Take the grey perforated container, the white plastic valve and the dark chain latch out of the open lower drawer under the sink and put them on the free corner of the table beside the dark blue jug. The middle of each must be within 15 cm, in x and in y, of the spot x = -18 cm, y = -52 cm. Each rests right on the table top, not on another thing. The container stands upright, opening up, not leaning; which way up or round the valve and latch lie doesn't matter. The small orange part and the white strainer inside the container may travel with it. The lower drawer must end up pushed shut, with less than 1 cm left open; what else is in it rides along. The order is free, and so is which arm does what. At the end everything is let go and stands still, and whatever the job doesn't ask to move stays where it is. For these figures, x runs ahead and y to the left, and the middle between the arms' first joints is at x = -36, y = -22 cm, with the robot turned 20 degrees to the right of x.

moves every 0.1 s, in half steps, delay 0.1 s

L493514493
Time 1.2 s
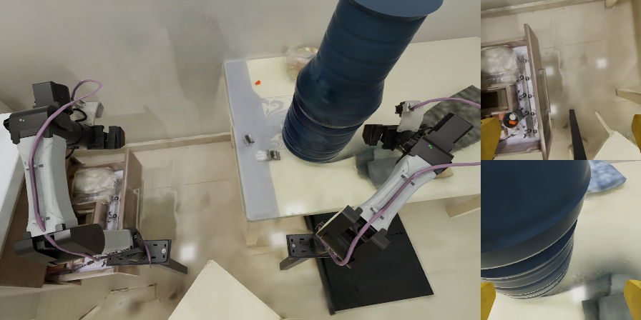C561 R603651361497553585600500503094 L395655351498590543600500504094

L485526488502498500500
L474546479506498501500
L463548474512498501500
L464542478516500502500
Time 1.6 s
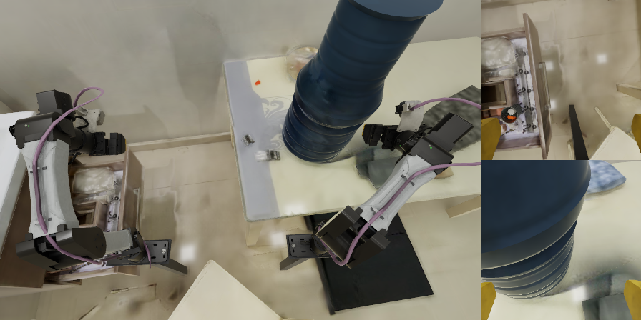C561 R603651361497553585600500503094 L393663347498592540600500506094

L463540484518502502500
L463544488520504502500
L459552486520504502500
L471534493518506504500
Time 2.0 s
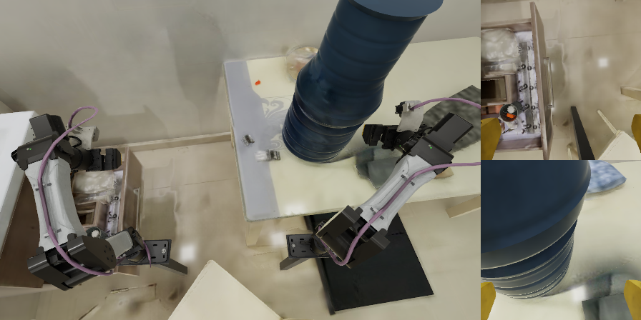C561 R603651361497553585600500503094 L386674341496591542599499510094

L470532495520508504500
L468536495520508504500
L462552484518504504500
L471536491516506504500
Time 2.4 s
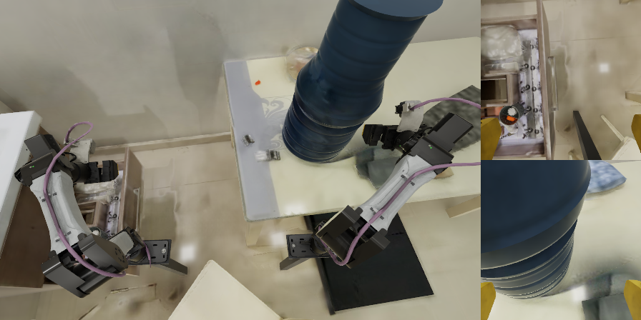C561 R603651361497553585600500503094 L381683337496589546599499512094

L468534495518508504500
L464536494519508506500
L459550486519506506500
L471536491517506506500
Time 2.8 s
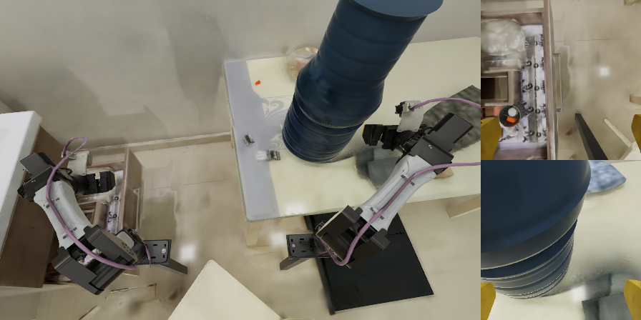C561 R603651361497553585600500503094 L375693333495588548599498514094

L468534495519508506500
L464536494519508508500
L457552485519506506500
L467542490515506506500
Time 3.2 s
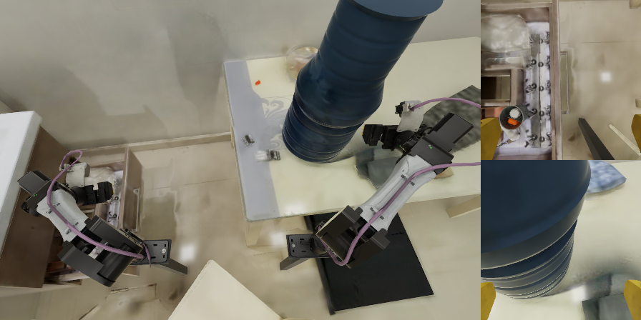C561 R603651361497553585600500503094 L370702328494585552599498515094

L465540492517508506500
L462540494519508508500
L455554485517506506500
L467540490515506506500
